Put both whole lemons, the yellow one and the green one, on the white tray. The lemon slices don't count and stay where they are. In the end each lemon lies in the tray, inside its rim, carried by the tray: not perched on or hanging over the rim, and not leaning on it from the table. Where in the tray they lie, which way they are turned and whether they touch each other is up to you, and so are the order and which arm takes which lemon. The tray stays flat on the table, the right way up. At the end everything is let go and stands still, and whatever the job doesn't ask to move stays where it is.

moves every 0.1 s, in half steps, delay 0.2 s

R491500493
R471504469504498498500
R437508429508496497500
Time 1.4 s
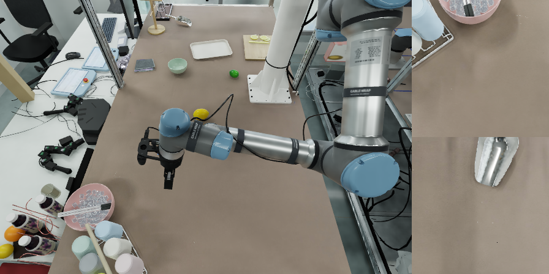C555 R499701732498600499504501600087 L461683335482598500501501600087

R402516376514494497500
R370524313516492497500
R348536245518492498500
R379530282514492501500
R383540228514492503500
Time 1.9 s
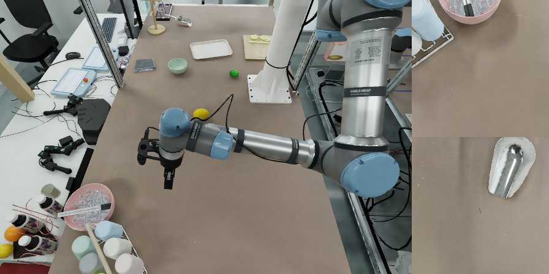C555 R486703716499600504501496600087 L461683335482598500501501600087

R421530292508494503500
R422540224509492505500
R446532284504494504500
R453540203503494508500
R470532266501494506500
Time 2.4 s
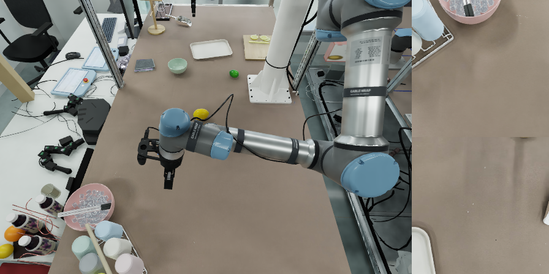C555 R471708679498599510497490599087 L461683335482598500501501600087

R487538184497494508500
R497528253497496506500
R524532176493496509500
R525522249495498507500
R557522181489498507500
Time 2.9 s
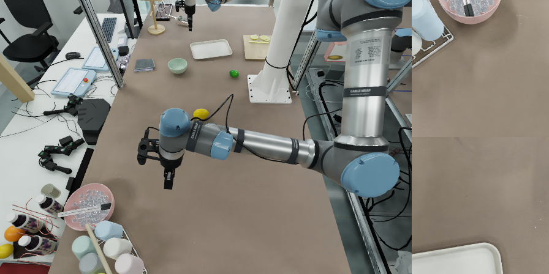C555 R467713643494599510495489599087 L461683335482598500501501600087

R550514254490498505500
R583510199484498505500
R569506271486500505500
R601498228482500506500
R582496296486500503500
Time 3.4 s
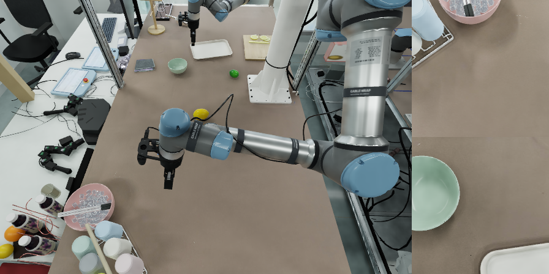C555 R474717600491599505494494600087 L461683335482598500501501600087

R605488267482502502500
R619482264480502502500
R597482312484502499500
R596480326484504499500
R576482370488502499500
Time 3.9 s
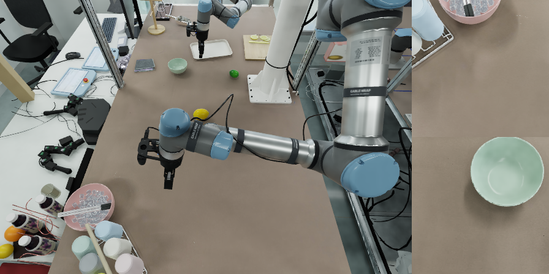C555 R490716562489599496495504600087 L461683335482598500501501600087

R556486410492502499500
R535490445
R519494470
R511496485
R505496491
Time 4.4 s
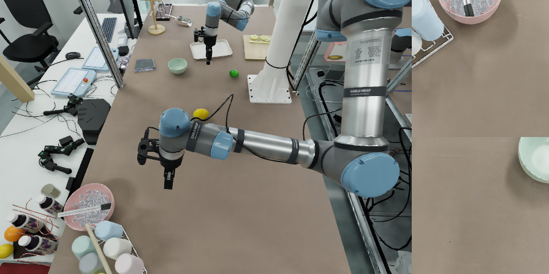C555 R498714546490599491496508600087 L461683335482598500501501600087

R504498496
R502498498
hold
hold
hold
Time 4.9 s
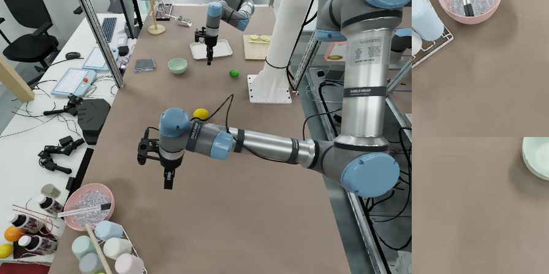C555 R499714545490599491496509600087 L461683335482598500501501600087

R497504490
R490516459
R482534413500500502500
R473552360498498502500
R470564308
R474568263498498504500
R482552305
R490548284498498504500
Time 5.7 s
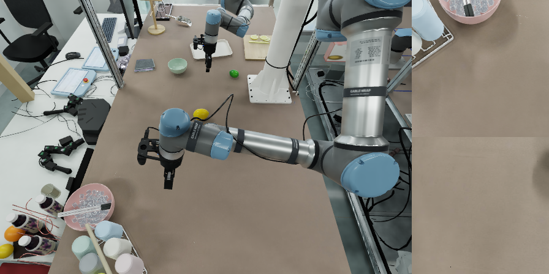C555 R496720527489599490495509599087 L461683335482598500501501600087

R499540271496498504500
R509534252
R519524247496496502500
R526512263
R530502298496498502500
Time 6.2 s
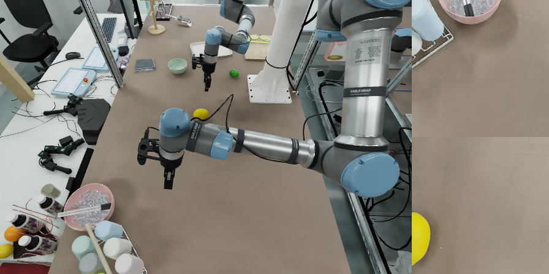C555 R495727492487599489494510599087 L461683335482598500501501600087

R526498349
R519496402
R511498445
R505500471
R503500486
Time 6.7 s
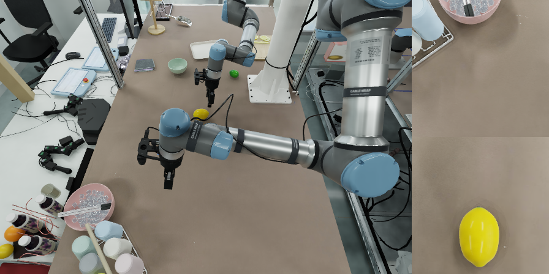C555 R499727468486598487493512599087 L461683335482598500501501600087

R501502494
hold
hold
hold
hold
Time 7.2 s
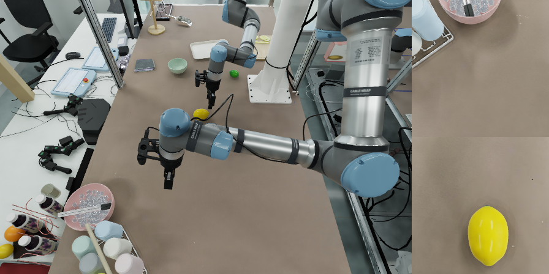C555 R499727465486598487493512599087 L461683335482598500501501600087

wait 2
R492508499
R486518497
R480526496
R475530494
R473532494
R473534494
R471536495
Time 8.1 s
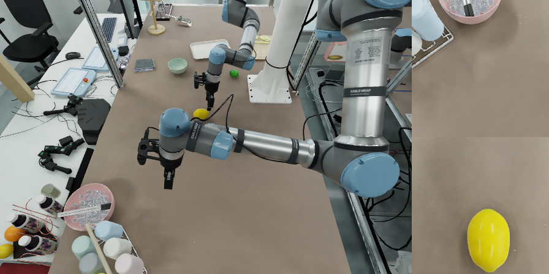C555 R498730465486598487493512599087 L461683335482598500501501600087

R471536495
R471536493
R471536493
R471536493
R473536494
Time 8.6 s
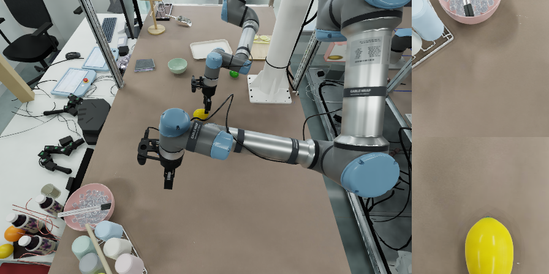C555 R494736464486598487493512599087 L461683335482598500501501600087

R473536494
R473536494
R475538494
R477538494
R482536496
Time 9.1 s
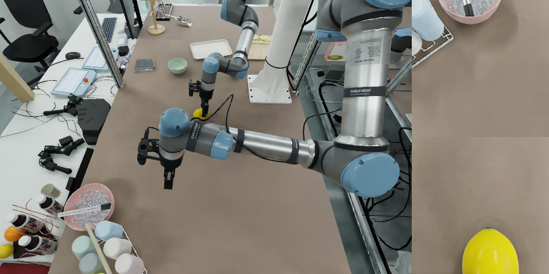C555 R490741463486598487493512599087 L461683335482598500501501600087

R486530495
R490524497500498500460
R492516499500498500460
R494510499500500500460
R496504500
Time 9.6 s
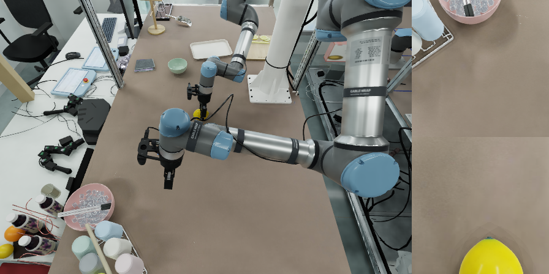C555 R488747462486598487493512599087 L461683335482598500501501600087

R496502500500500500460
R496500500500500500472
R498490502500500500475
R498478502500500500475
R498466502500500500475
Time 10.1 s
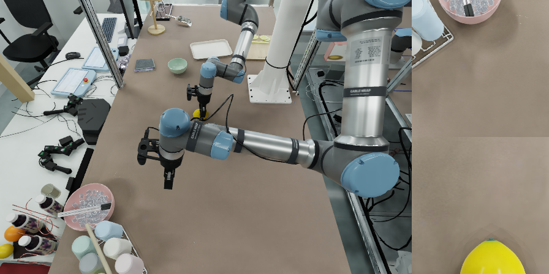C555 R487747462486598487493512599062 L461683335482598500501501600087

R498458504
R498456504
R498454504
R498454504
R498452504
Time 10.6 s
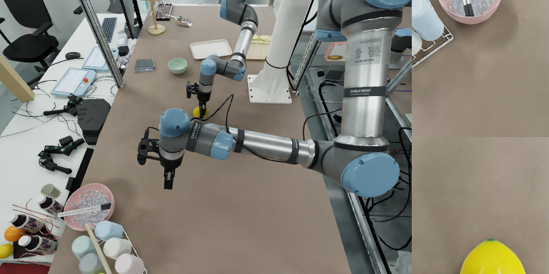C555 R487742461486598487493512599062 L461683335482598500501501600087

R500464504
R500476504
R500486502
R500494502
hold
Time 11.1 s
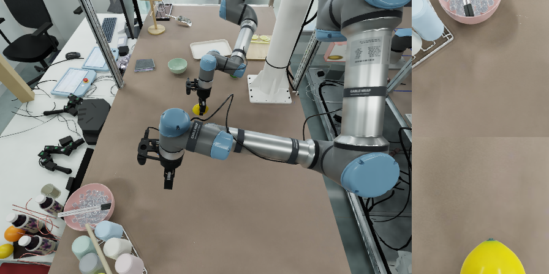C555 R487736462486598487493512599062 L461683335482598500501501600087

hold
hold
hold
hold
hold
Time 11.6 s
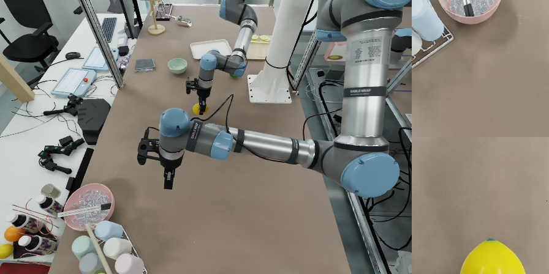C555 R487736462486598487493512599062 L461683335482598500501501600087

hold
R497502506
R492504523
R486508549
R479510582
R473514619
R470512653
R469506686
R473496713
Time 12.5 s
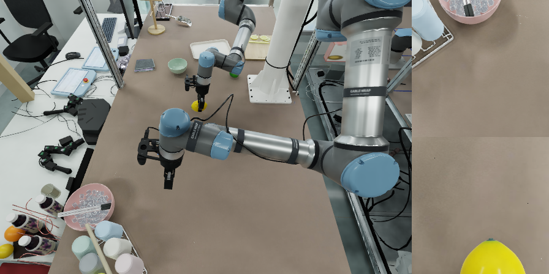C555 R484738473486598487493512599062 L461683335482598500501501600087

R481484735
R491470750
R504456759
R508460698
R516450697
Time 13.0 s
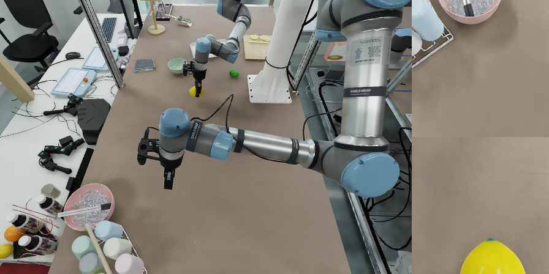C555 R481737503486598487493512599062 L461683335482598500501501600087

R526442692
R534432698
R540426693
R542426675
R539434645
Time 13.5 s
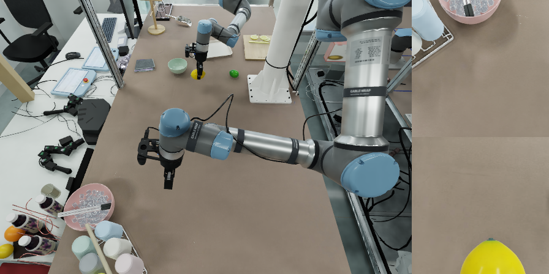C555 R484728537486598487493512599062 L461683335482598500501501600087

R532448608
R520464568
R514478539
R506488520
R503494508
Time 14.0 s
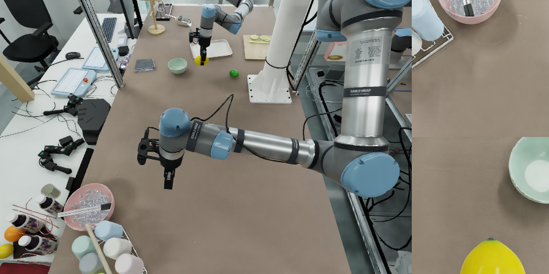C555 R489720555486598487493512599062 L461683335482598500501501600087

R502496502
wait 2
R496508518
R487532574
R476560651
R472586738
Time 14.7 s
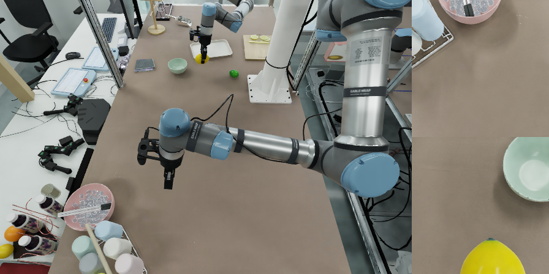C555 R489720558486598487493512599062 L461683335482598500501501600087

R475574711
R486580766
R494556701
R509556746
R525550773
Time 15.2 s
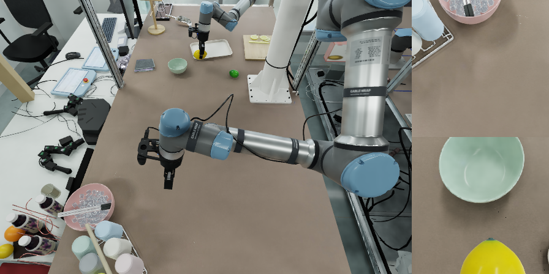C555 R486730586486598487493512599062 L461683335482598500501501600087

R525538723
R534530720
R532518674
R525512622
R517508577
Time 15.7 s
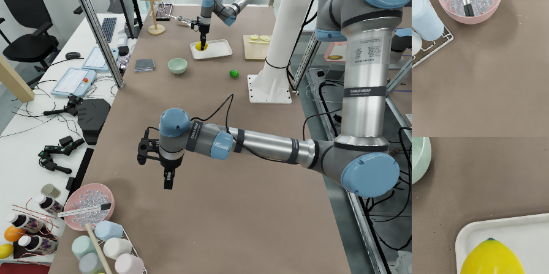C555 R488736621486598487493512599062 L461683335482598500501501600087

R510504541
R504504520
R501502510
R500502504
hold
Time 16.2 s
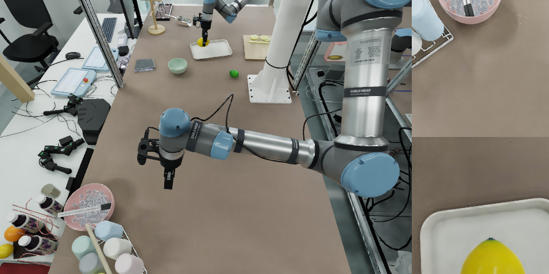C555 R491737634486598487493512599062 L461683335482598500501501600087

hold
hold
hold
hold
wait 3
R500512500
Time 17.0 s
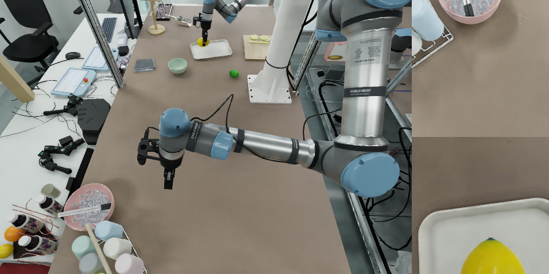C555 R491738634486598487492512599062 L461683335482598500501501600087

R500524500
R500534502
R500540500
R500538500
R500536500
R500528500
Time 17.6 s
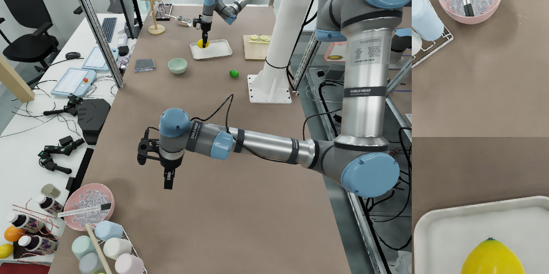C555 R491742634486598487493512599061 L461683335482598500501501600087

R500522502
R500516502500500500527
R500510502500500500527
R500506500500500500527
R500504500500500500527
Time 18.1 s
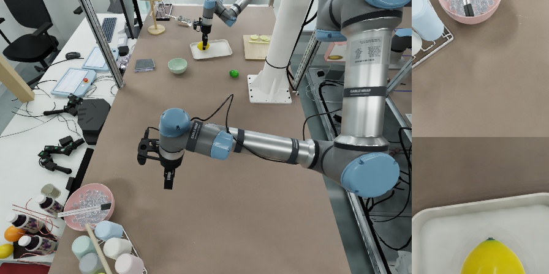C555 R491745634486598487493512599061 L461683335482598500501501600087

R500490502500500500525
R502478504500500500510
R502466504
R505456506
R505452506
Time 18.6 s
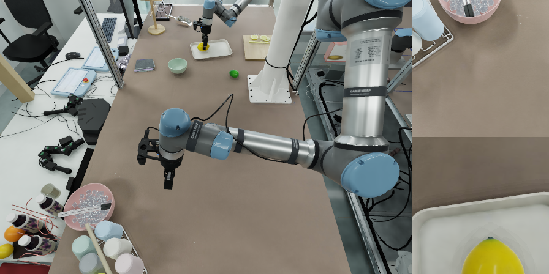C555 R491745634486598487493512599087 L461683335482598500501501600087

R505450506
R505450506
R507450507
R507450507
R507448507
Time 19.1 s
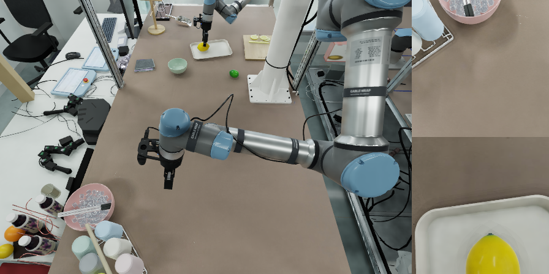C555 R492738634486598487493512599087 L461683335482598500501501600087

R507448507
R505448506
R505460506
R502472504
R502484504
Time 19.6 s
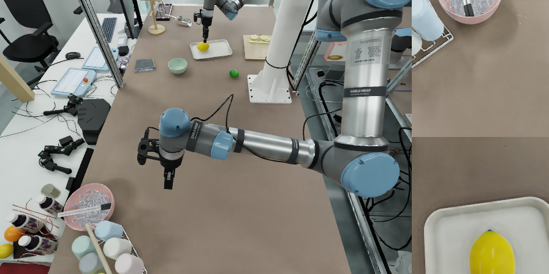C555 R492730635486598487493512599087 L461683335482598500501501600087

R502490502
R500494502
R500496502
hold
hold
